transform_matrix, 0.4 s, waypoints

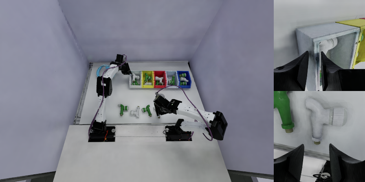R 131 -160 79, 38 13 -91, 26 -97 -4, 46. L 550 93 80, 45 -50 -74, -3 -84 54, 22. Camera -197 32 965, 52 -1 -86, -1 -100 0
right matrix: 0.888 0.256 0.381 0.131 0.220 -0.966 0.135 -0.160 0.403 -0.036 -0.915 0.079; gripper: 0.046
left matrix: 0.894 -0.033 0.447 0.550 0.217 -0.841 -0.496 0.093 0.392 0.541 -0.744 0.080; gripper: 0.022

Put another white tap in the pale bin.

right matrix: 0.884 0.225 0.410 0.135 0.208 -0.974 0.087 -0.161 0.419 0.008 -0.908 0.071
left matrix: 0.894 -0.028 0.448 0.551 0.220 -0.843 -0.491 0.095 0.391 0.537 -0.747 0.077; gripper: 0.002
